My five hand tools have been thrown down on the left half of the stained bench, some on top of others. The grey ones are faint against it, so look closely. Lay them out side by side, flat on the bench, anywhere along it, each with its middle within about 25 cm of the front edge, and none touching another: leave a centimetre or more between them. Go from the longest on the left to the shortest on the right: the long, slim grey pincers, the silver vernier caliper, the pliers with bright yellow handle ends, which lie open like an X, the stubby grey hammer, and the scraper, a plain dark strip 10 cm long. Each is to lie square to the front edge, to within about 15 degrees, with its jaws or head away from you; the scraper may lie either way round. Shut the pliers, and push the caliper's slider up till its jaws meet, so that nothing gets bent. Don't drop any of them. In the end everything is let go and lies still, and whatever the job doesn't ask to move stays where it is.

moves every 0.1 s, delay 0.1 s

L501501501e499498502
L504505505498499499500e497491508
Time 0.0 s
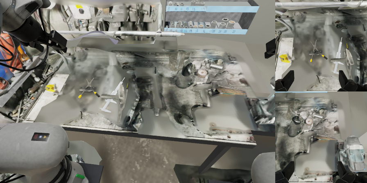C549 R605579350506588548599501486089e575532201 L417581374508588547599499485089e417532223

L509510512496499499500e493481518
L515515519494499499500e490470530
L520519523493498498500e489466538
L523526524492497498500e489465546
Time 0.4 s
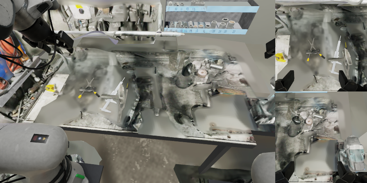C549 R605579350506588548599501486089e575532201 L421586378509591541599496487089e414524232

L528532526491498499500e491464554
L533538527490498500500e495465563
L537543526489497500500e500469570
L539549523489497501500e505476572
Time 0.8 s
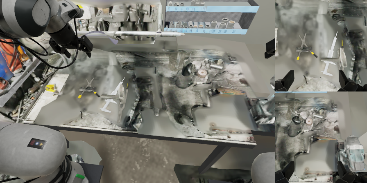C549 R605579350506588548599501486089e575532201 L434601388509596528599493491089e412511254

L541554519490497501500e509483573
L542556514491497502500e514490571
L540557508491498503500e518497567
L538556503491498503500e522502562
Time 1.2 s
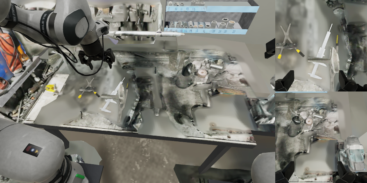C549 R605579350506588548599501486089e575532201 L451624393506599513600495496089e417504283

L534553500493498503500e523507555
L529548497494498502500e521509545
L523539495495499502500e518510535
L516529496497499502500e514508525
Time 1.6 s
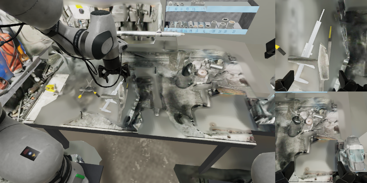C549 R605579350506588548599501486089e575532201 L465646392501600502600499499089e426507304

L509516498e509505514
L503505499e503502504
L498500501
hold
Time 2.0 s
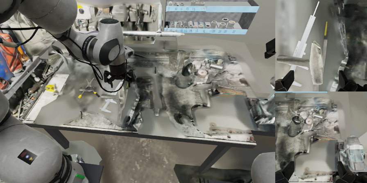C549 R605579350506588548599501486089e575532201 L468652391500600501600500499089e430509310

hold
hold
hold
L499512500499500500484
L499524499499500500484
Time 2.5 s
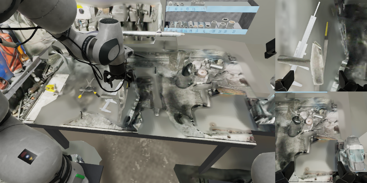C549 R605579350506588548599501486089e575532201 L468652391500600500600500499088e430509310

L500528501500500500478
L501522502501500499488
L500512501500500500491
L500511500
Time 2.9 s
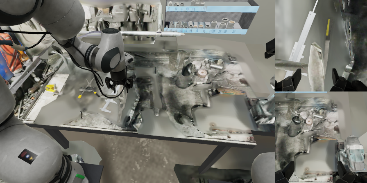C549 R605579350506588548599501486089e575532201 L467662391500600500600500499065e433512317

L501507501500500500460
L501503501501500500460
L500499500500500500460
L500499500500500500460
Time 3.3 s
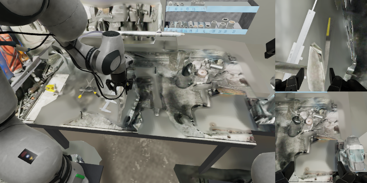C549 R605579350506588548599501486089e575532201 L467664391500600500600500499050e434513319

L500499500500500500460
L500499500500500500465
L500489500500500500467
L500479500500500500467
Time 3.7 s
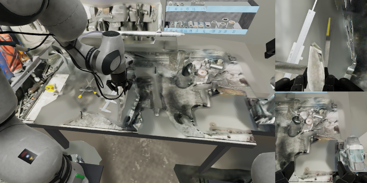C549 R605579350506588548599501486089e575532201 L467664391500600500600500499034e433512318

L500471500500500500467
L500473499
L500486499
L501496500
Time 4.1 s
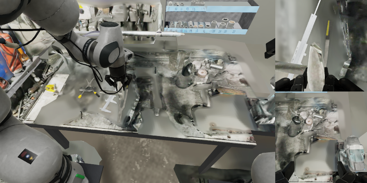C549 R605579350506588548599501486089e575532201 L467655391499600500600501499034e431510312

hold
hold
L501498502
L501498501
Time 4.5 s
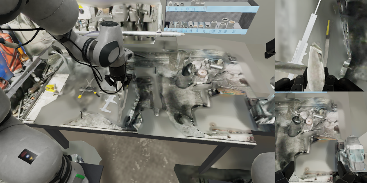C549 R605579350506588548599501486089e575532201 L467654390499600500600501499034e430509311

hold
hold
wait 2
L514500498500491500490
L529500496500483500490
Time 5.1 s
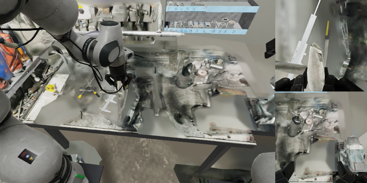C549 R605579350506588548599501486089e575532201 L468654390500600500600500502034e431509311

L540500495500481500490
L537501496500481500490
L532501497500481500490
L533501495500481501490
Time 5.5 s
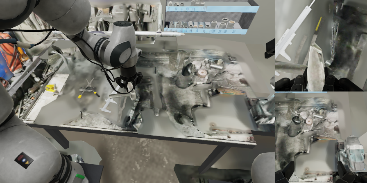C549 R605579350506588548599501486089e575532201 L482654388501600500596499529034e435511312

L536501495499481501490
L535501496500481501490
L534501498500481500490
L534501496500481500490
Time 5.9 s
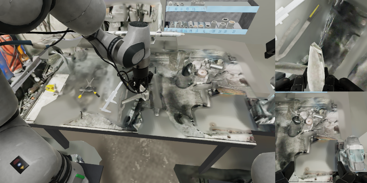C549 R605579350506588548599501486089e575532201 L497654385500600500583500555034e440513314

L535501496500480501490
L535501496500480501490
L534501496500481501490
L533501497500481501490
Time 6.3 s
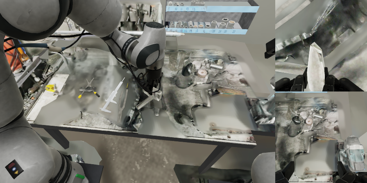C549 R605579350506588548599501486089e575532201 L512654383500600500564500577034e446515315

L533500497500481501490
L535500497500481500490
L534501496500481500490
L534502497500481501490
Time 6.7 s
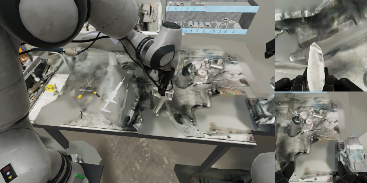C549 R605579350506588548599501486089e575532201 L526654380501600500539500592034e453519316

L533503496500480501490
L534502497500480501490
L526511498500485500490
L520519499500489501490
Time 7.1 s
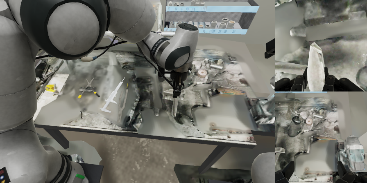C549 R605579350506588548599501486089e575532201 L539655378500600500512500599034e460523317

L510526500500494500490
L505525502
L500518502
L499514502
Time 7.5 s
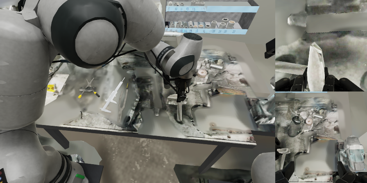C549 R605579350506588548599501486089e575532201 L543664377500600500505500600034e466529319

L501507501500500500522
L501503501500500500522
L500502501500500500522
L499503499500500501515
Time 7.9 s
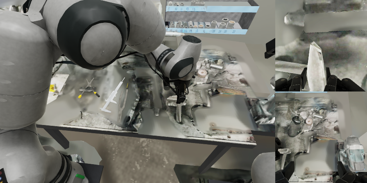C549 R605579350506588548599501486089e575532201 L544666378500600500505500600045e466530319

L498491499500500501506
L500478500
L499469501
L497471500
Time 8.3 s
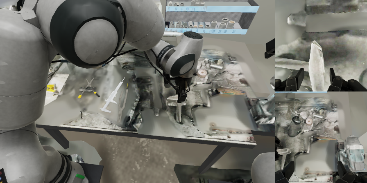C549 R605579350506588548599501486089e575532201 L544660378500600500505500600056e465528318

L498487500
L499498500
L499504500
L500503501
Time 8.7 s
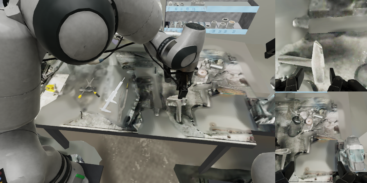C549 R605579350506588548599501486089e575532201 L544654377500600500505500600056e462525316

hold
hold
hold
hold
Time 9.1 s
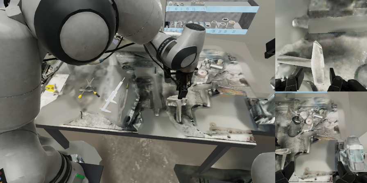C549 R605579350506588548599501486089e575532201 L543655378500600500505500600056e462524316

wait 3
L485500503
L471501506
L461501508
L463500506
L466501505
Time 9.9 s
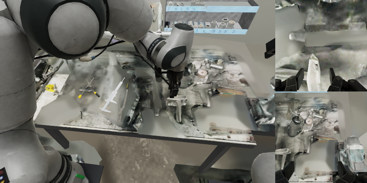C549 R605579350506588548599501486089e575532201 L532655381499600501505499600056e458522316

L466501505
L465501506
L465501505
L465501505
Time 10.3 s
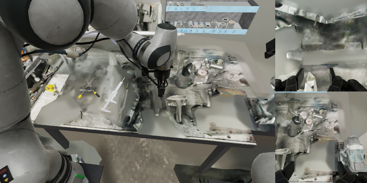C549 R605579350506588548599501486089e575532201 L518656384499600501505499600056e452518316

L465501506
L465501506
L466501506
L466501505
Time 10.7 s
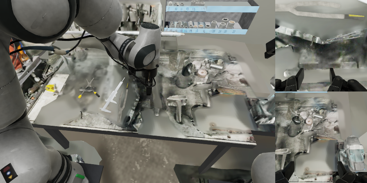C549 R605579350506588548599501486089e575532201 L503657388499600501505500600056e447515315

L465501506
L465501505
L465501506
L466501506
